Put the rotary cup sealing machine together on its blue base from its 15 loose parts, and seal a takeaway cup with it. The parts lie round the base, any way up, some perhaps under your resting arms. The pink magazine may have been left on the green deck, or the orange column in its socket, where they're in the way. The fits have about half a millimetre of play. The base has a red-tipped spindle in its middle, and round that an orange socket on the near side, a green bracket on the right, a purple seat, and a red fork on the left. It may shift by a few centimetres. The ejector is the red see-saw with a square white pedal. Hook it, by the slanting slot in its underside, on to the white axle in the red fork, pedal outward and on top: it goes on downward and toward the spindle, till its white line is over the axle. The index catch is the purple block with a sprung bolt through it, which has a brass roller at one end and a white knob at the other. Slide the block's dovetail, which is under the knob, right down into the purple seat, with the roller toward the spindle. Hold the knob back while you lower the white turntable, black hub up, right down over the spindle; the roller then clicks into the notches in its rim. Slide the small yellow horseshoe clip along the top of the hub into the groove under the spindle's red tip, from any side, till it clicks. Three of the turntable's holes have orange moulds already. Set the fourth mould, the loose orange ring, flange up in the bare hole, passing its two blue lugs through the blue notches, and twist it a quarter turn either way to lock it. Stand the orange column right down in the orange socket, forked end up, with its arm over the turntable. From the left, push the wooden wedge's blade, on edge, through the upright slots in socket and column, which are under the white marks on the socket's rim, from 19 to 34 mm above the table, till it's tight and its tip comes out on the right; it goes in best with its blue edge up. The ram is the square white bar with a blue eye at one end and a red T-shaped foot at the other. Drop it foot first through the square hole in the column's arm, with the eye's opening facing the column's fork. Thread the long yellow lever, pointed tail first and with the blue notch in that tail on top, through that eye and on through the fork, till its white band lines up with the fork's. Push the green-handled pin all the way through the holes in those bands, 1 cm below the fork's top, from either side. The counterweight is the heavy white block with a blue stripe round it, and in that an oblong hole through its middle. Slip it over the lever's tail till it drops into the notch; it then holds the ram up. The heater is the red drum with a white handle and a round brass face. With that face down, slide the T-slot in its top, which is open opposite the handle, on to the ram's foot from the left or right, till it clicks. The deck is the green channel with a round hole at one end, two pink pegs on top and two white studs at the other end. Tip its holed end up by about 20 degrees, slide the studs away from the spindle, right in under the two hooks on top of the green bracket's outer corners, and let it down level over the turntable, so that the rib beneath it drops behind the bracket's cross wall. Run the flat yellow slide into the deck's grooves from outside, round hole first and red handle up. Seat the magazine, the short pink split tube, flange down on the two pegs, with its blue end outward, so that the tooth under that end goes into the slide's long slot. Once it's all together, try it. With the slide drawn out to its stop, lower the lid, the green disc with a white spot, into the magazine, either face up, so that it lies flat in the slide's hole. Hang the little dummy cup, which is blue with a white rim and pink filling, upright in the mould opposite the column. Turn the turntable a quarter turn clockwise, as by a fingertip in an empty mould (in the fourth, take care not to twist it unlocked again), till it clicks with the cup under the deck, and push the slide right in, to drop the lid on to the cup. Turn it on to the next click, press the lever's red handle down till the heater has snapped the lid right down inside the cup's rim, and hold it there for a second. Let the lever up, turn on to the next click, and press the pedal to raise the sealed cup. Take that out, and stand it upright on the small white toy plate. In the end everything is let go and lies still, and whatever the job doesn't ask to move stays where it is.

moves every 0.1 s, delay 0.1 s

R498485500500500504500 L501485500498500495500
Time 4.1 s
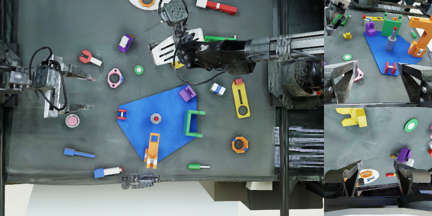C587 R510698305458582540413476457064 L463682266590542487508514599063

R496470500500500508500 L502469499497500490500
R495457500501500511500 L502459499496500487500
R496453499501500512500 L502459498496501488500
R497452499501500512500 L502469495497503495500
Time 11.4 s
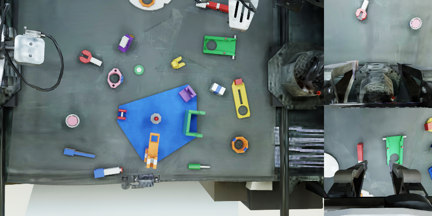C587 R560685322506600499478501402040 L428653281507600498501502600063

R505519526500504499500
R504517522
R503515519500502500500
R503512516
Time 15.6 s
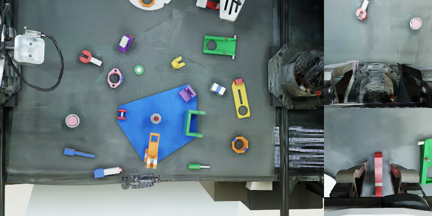C587 R563711333507600498473500404039 L428653281507600498501502600063

R500506499
R501506499
R501506499
R501506499
R500506499
R501506499
R501506499
R501506499
R501506499
R501506499
R501506499
R501506499
R501498499
R501490499
R501491499
R499493500
R498495502
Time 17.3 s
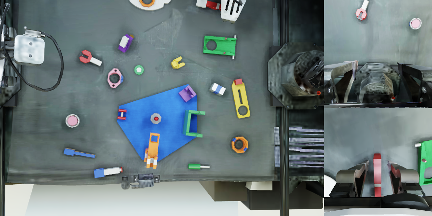C587 R564710332508600497473499404039 L428653281507600498501502600063

R497496502
R497496503
R497496502
R497496503
R497496503
R497496503
R497497503
R497496503
R497497503
R497497503
R497497503
R497497503
R497497503
R498498502
R497497502
R498498502
R498498501
R498498501
R498498501
R498498502
R498499502
R499499501
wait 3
R499499501501500501461
R499499501501500501461
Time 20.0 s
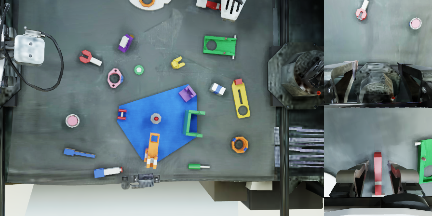C587 R563709333508600498473500404032 L428653281507600498501502600063

R499500500500500500476
R500500500500500500486
R500501500500500500486
R500501500500500500486
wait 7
R498486500
R495471500501500501490
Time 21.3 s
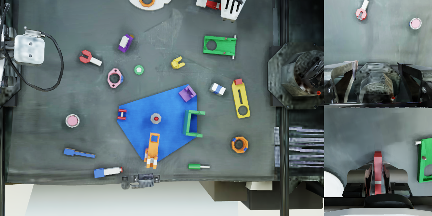C587 R563709333507600498473500404015 L428653281507600498501502600063

R480462501503499503490
R466461500504499505490
R458467497504498506490
R458472495504498506490
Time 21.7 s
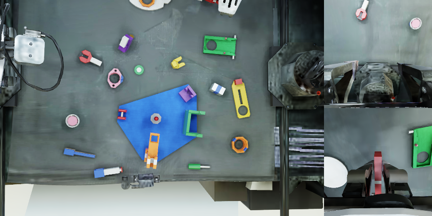C587 R557698334504600501473502404015 L428653281507600498501502600063

R460475495504498506490
R455472492504498507490
R449469489504498508490
R446466483504497508490
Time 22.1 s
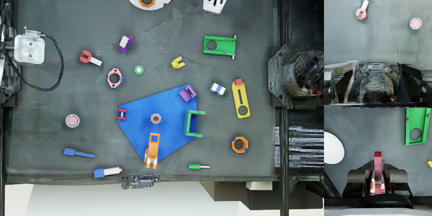C587 R540688332496600506474505404015 L428653281507600498501502600063

R446465479504497509490
R448464475503497509490
R450463473502498509490
R453464470501498509490
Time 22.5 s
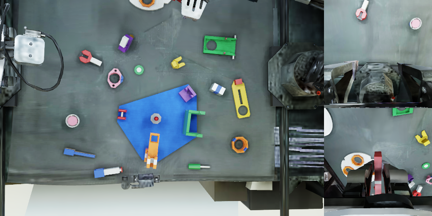C587 R525678325487599509476506403015 L428653281507600498501502600063

R455464467501497510490
R460472466500497507490
R465481465499498505490
R472488471499498503490
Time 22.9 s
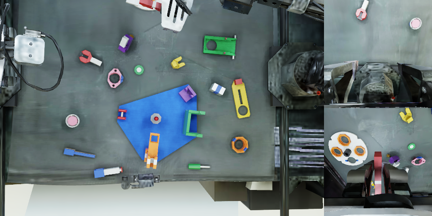C587 R510668315478597509478505403015 L428653281507600498501502600063

R474496470499498501490
R475504469498498499490
R476507467498498498490
R477510466498498498490
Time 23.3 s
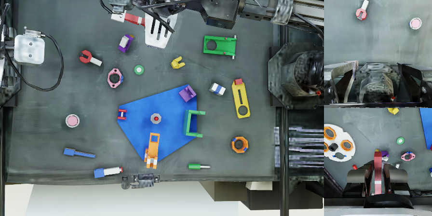C587 R502669305479598507479503402015 L428653281507600498501502600063

R479511465498498498490
R479512464498498498490
R481512463498498497490
R482513462498498497490
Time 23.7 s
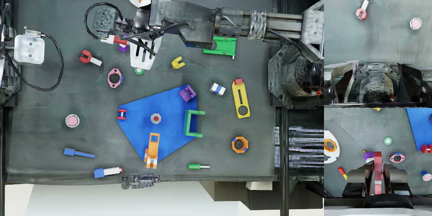C587 R495676293485599504481501402015 L428653281507600498501502600063

R484513462498498497490
R486514462499498497490
R487513461499499497490
R488513461499499497490
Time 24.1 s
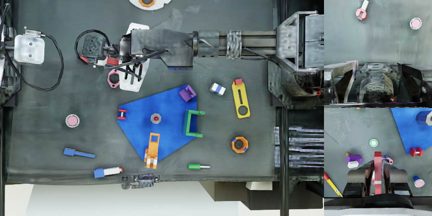C587 R491682282490599502482500402015 L428653281507600498501502600063

R489513461499498498490
R491513461499498498490
R492512463499498498490
R494505472
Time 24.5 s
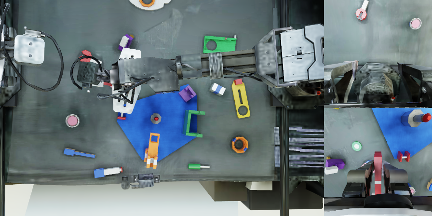C587 R488690270495600501484500401015 L428653281507600498501502600063

R496503476500499499490
R497501480
R497502481500499500490
R497500482
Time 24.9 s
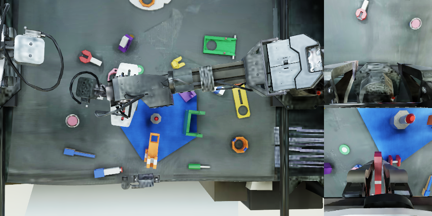C587 R487694263498600500484500401015 L428653281507600498501502600063

R497499484500499500490
R497497486
R497497488
R497496488
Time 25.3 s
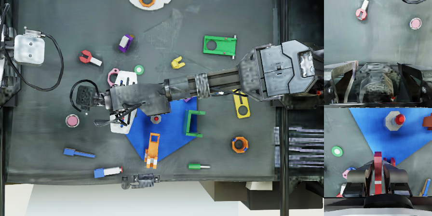C587 R487697259500600501485501401015 L428653281507600498501502600063

R497495487500499501490
R497496488
R498494490
R498493494
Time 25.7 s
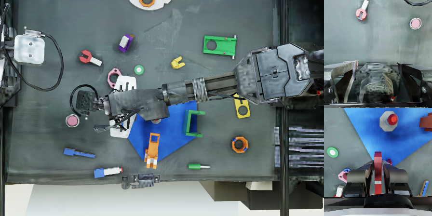C587 R487698256501600501485501401015 L428653281507600498501502600063

R497492495
R497491495
R498492496
R498491496
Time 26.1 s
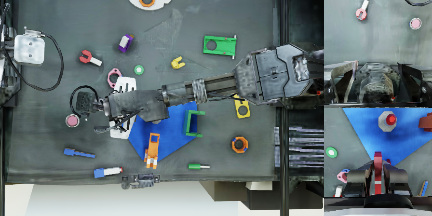C587 R487698256501600501485501401015 L428653281507600498501502600063

R498492496
R498491496
R498492496
R498491496
R498492496
R498492497
R498492497
R498493497
R498493497
R498492497
R498492497
R498492497
R499494497
R499494499
R499495500
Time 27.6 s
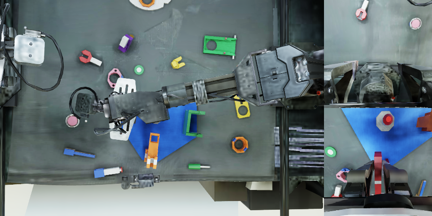C587 R487698255501600501486501401015 L428653281507600498501502600063

R499494499
R499495500
R499495500
R499495500
R499495500
R499495500
R499495500
R499495500
R499497498
R500499497
R500502495
R501503494
R502506495
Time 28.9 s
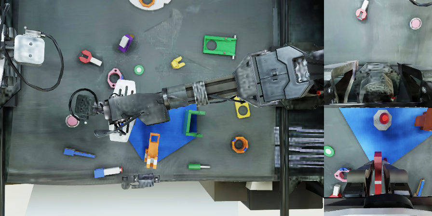C587 R486698254499600500485500401015 L428653281507600498501502600063

R503508495500499500490
R504507497
R504505499
R503503500
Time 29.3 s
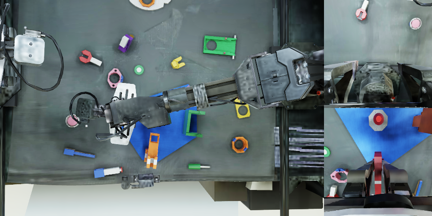C587 R486699252498600500486500401015 L428653281507600498501502600063

R503502501
R503502501
R503502501
R503502501
R503502501
R502500500
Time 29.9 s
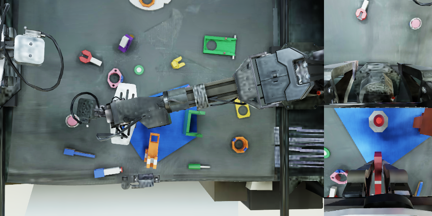C587 R487700252499600500486500401015 L428653281507600498501502600063

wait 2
R502500500
R502502499
R502502498
R502502497
R502503499
